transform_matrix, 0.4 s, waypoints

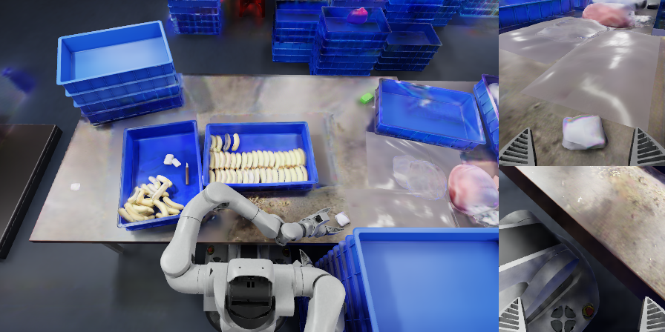R 139 -200 20, 56 26 -79, 67 -70 24, 119. L 330 -412 74, 37 -80 -48, -91 -42 0, 103. Camera -123 16 1330, 51 -1 -86, 2 -100 2
right matrix: 0.494 0.669 0.555 0.139 0.660 -0.704 0.262 -0.200 0.566 0.238 -0.789 0.020; gripper: 0.119
left matrix: 0.197 -0.907 0.371 0.330 -0.433 -0.420 -0.798 -0.412 0.880 -0.003 -0.475 0.074; gripper: 0.103

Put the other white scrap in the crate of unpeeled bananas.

right matrix: 0.495 0.668 0.555 0.139 0.660 -0.705 0.260 -0.200 0.565 0.238 -0.790 0.020
left matrix: 0.179 -0.894 0.410 0.354 -0.367 -0.447 -0.816 -0.468 0.913 -0.005 -0.408 0.015; gripper: 0.104
